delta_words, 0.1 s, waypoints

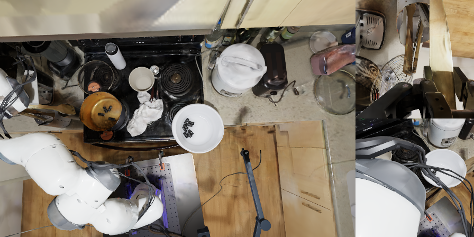R -685 880 170, -32 94 -14, 20 -7 -98, 28. Camera 1250, 0 99 12, 100 0 0

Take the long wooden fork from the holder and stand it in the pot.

R right 40 down 30 near 30 tipaway 6 ccw 4 tipright 11 close 28
